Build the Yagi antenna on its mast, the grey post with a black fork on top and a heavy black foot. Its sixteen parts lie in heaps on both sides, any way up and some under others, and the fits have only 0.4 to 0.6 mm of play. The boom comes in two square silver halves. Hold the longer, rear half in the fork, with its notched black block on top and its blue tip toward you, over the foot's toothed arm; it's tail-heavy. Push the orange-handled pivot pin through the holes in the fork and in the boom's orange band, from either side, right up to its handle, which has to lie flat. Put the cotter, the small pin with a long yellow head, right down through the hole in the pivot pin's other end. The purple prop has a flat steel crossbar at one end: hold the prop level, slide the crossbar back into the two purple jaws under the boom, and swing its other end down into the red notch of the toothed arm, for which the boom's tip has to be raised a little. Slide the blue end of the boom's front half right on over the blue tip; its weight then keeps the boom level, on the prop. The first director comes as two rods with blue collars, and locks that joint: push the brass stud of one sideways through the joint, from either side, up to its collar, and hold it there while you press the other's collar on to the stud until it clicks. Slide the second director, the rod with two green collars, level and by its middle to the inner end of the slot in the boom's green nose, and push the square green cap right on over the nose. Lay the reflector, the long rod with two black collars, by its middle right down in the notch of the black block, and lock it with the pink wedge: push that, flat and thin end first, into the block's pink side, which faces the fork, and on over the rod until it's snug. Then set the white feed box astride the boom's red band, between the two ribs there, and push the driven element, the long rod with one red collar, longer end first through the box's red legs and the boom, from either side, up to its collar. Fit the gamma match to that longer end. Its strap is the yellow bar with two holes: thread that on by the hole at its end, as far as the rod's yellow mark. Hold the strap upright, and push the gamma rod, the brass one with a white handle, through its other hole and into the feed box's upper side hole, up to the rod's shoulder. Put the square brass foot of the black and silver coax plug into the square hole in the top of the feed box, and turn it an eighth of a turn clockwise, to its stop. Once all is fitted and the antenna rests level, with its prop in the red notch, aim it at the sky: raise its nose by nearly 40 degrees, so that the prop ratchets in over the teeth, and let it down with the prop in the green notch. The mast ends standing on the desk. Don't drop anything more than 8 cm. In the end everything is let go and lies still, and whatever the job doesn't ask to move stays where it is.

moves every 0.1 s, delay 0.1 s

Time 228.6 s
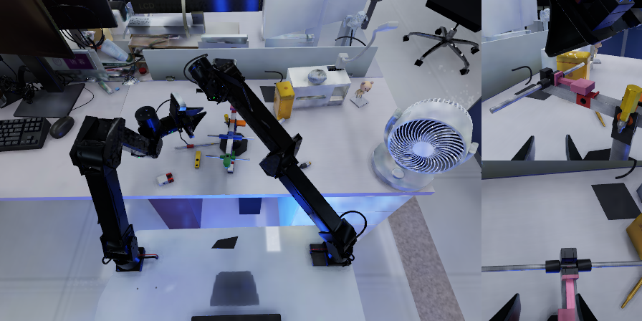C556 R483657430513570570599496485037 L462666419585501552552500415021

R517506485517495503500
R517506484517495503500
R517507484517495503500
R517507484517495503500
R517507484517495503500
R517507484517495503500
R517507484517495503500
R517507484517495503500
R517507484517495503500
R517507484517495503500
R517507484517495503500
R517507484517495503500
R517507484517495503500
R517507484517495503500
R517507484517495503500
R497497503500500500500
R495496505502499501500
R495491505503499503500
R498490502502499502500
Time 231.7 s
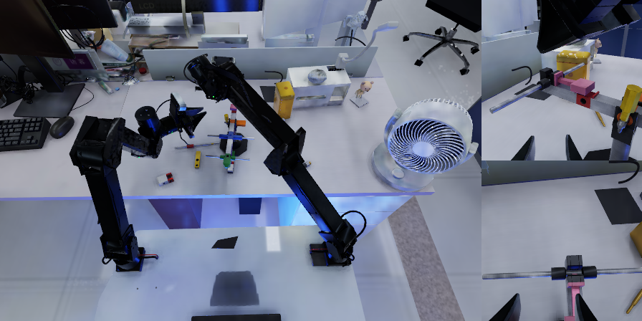C556 R482656431512570571599497486037 L462666419585501552552500415021

R506505493499500500500
R504503496
R500498499502500504500
R501501499
R504506496498500501500
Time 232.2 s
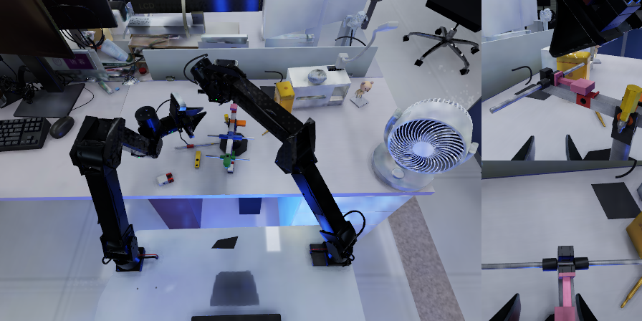C556 R484657429512571570599497486037 L462666419585501552552500415021

R504503497
R502500499
hold
hold
hold
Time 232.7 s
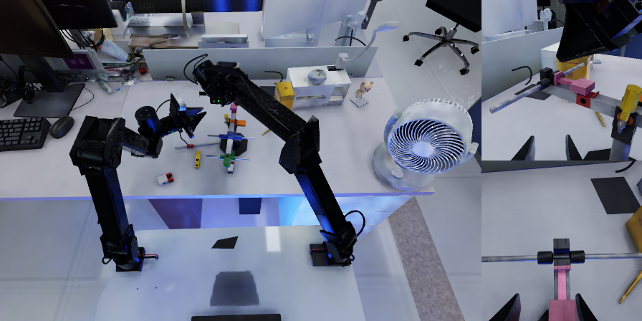C556 R485658428511572569599497487037 L462666419585501552552500415021

R502507498497500502500
R503511495494499503500
R504511495493499503500
R503506497496500502500
R502506496497500501500
R502507496496499501500
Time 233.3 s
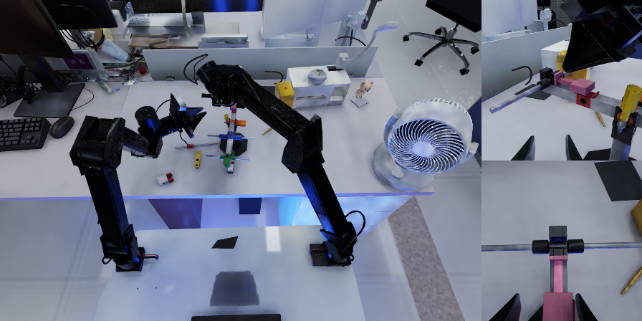C556 R487662426508577564599499488037 L462666419585501552552500415021

R502507496496499502500
R503507496496499502500
R503506496496500502500
R501504498497500502500
R501503499
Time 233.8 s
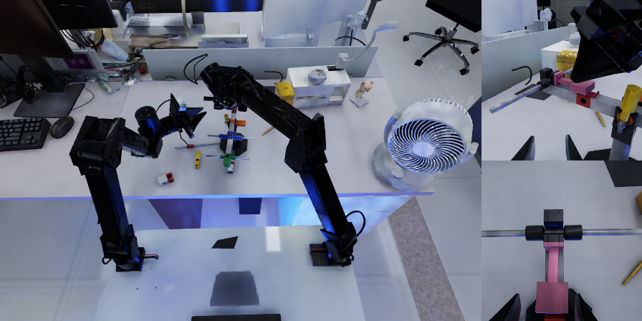C556 R487665424505580559599502489037 L462666419585501552552500415021

R502502499
R502501499
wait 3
R501503501
R500506502
R500507503
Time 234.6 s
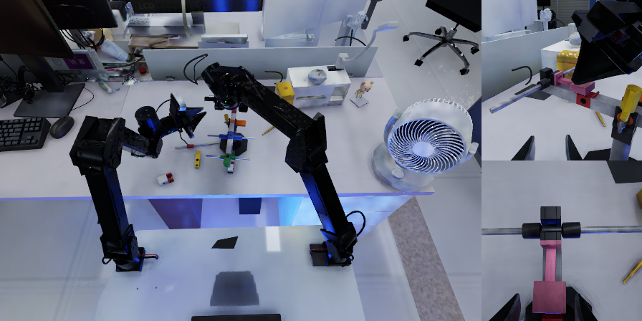C556 R488666424505581558599502489037 L462666419585501552552500415021

R499508504
R499509503
R499510504
R499508503
R499506502
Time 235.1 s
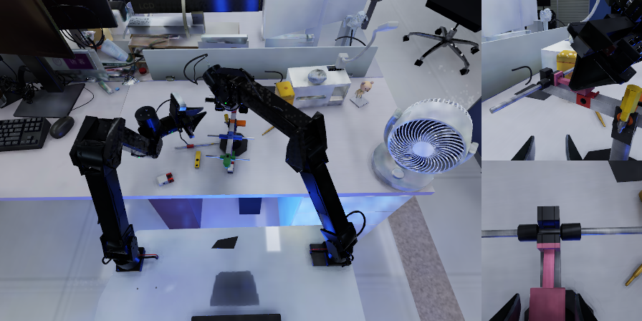C556 R488668426505581559599503488037 L462666419585501552552500415021

R499506501499499500462
R499506500499499500462
R500505501500499499476
R500503500500499499477
R500502500500500499477
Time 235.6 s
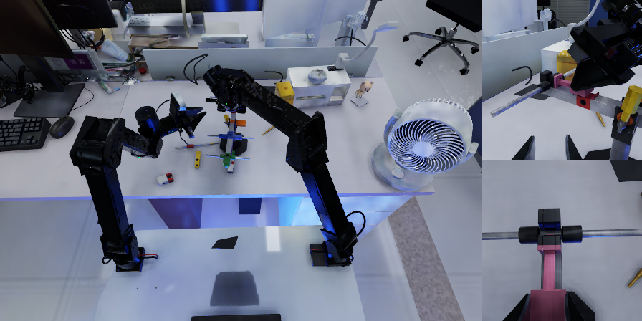C556 R488669426504581559599503489023 L462666419585501552552500415021

R500501500500500499477
hold
R500502499
R500502499
R500502499
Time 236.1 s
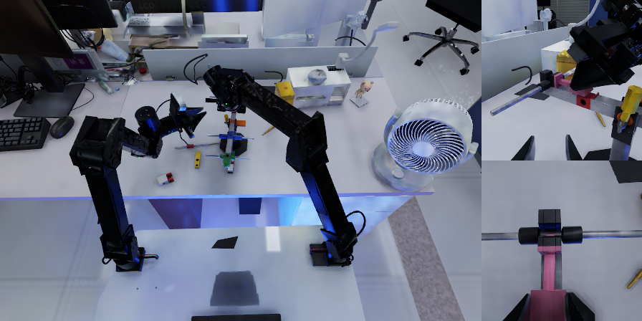C556 R488669426505581559599502489023 L462666419585501552552500415021

R500502499
R500502499
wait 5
R500499500
R500499500499498500490
R501498500
R501497500499498500490
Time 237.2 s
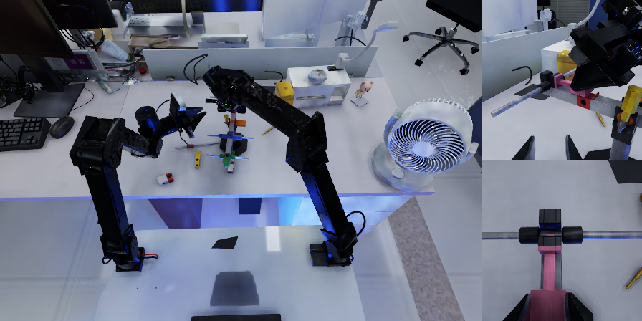C556 R488669426505581559599501490023 L462666419585501552552500415021

R501497502
R501497504
R501498506
R502499508
R501498508
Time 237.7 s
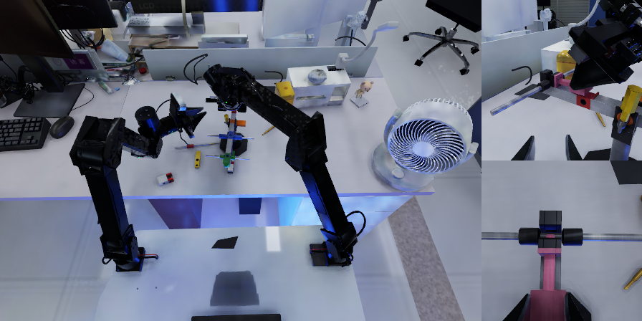C556 R488669427505581558600501491023 L462666419585501552552500415021

R501498508
R501498508
R501498508
R502498508
R502497508
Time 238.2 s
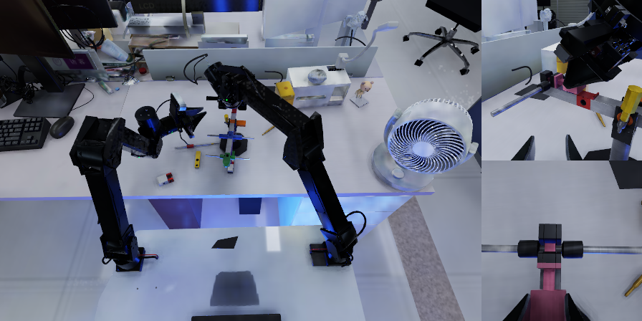C556 R488669429505582558600500491023 L462666419585501552552500415021

R501497507
R501497506
R501497505
R501496505
R501496505
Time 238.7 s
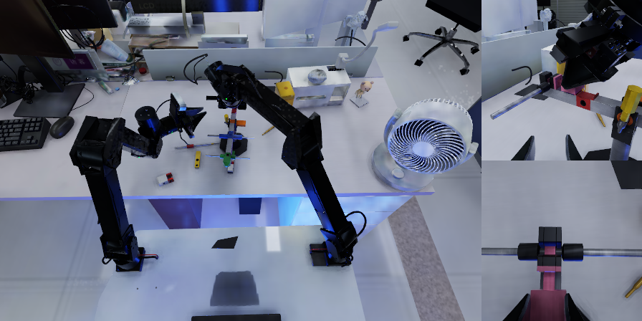C556 R488669429504582557600500492023 L462666419585501552552500415021

R501497505
R501497505
R501497504
R501497504
R501497504
R501497504
R501498503
R501499503
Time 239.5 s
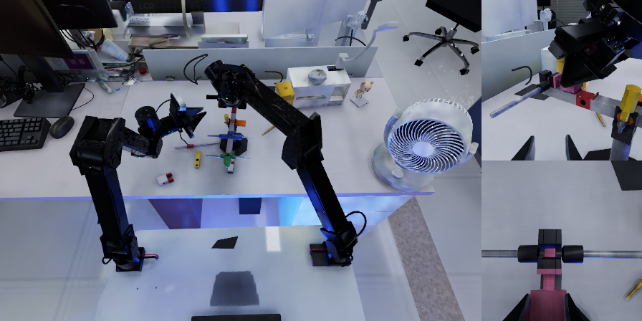C556 R488669430504582557600501492023 L462666419585501552552500415021

R501499503
R501499503
R501498502
R501499502
R501499502
R501498502
R501498501
R501498501
R501499501
hold
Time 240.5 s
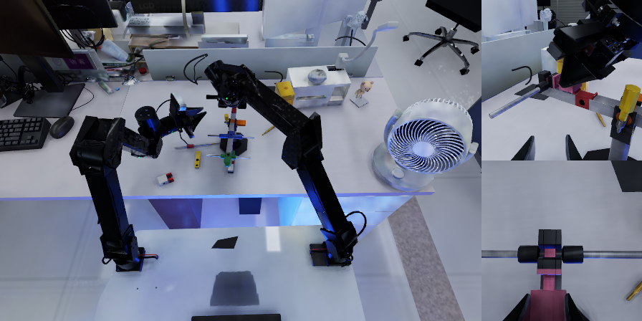C556 R488669430504582558600501492023 L462666419585501552552500415021

hold
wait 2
R501498499500499500490
R500498497
R500498497
R500499497
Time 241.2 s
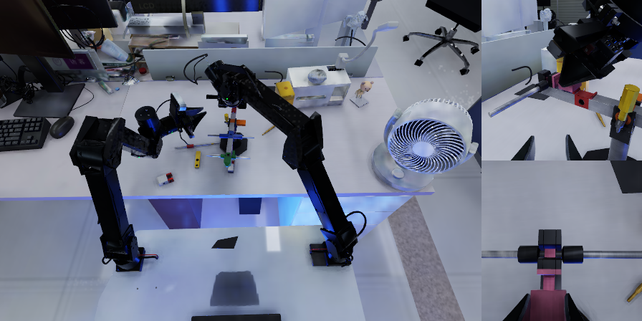C556 R488669430503581558600502492023 L462666419585501552552500415021

R500499497
R500499497
R500499497
R500499497
R500499497
R500500497
R500500497
R500501497
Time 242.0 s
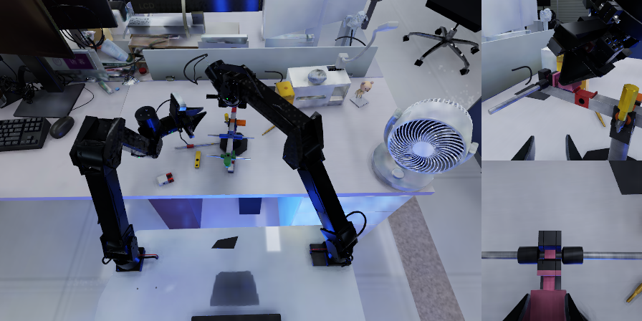C556 R488668430503581559600502492023 L462666419585501552552500415021

R499501497
R499501497
R499501497
R498502497
R498502497
R499502498
R499501499
R499501500
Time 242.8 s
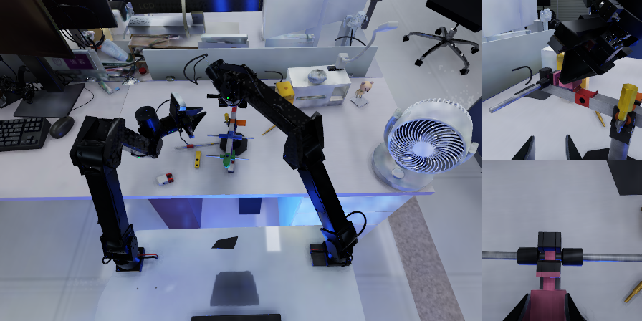C556 R489668430504581559600501492023 L462666419585501552552500415021

R499502502499501500490
R500502504
R500501504
R500501503
R499502503
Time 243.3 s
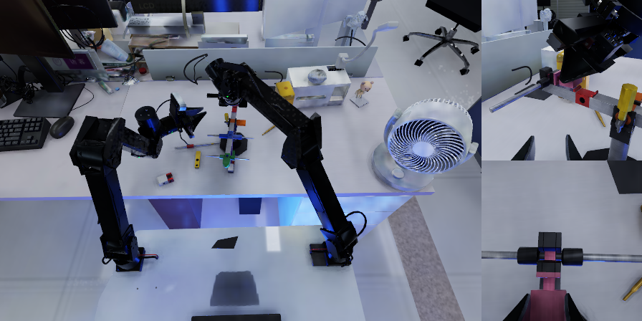C556 R489668431504582557600500492023 L462666419585501552552500415021

R499501503
R499501502
R499501502
R499501502
R499501502
hold
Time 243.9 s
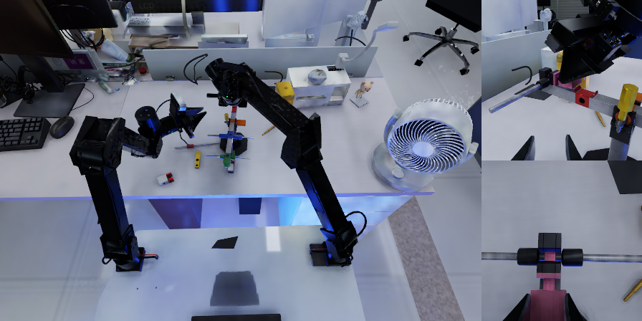C556 R488668431504582557600501492023 L462666419585501552552500415021

hold
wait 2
R500500500500501500516
R500500500500501500516
R501500500500500500514
R500502497
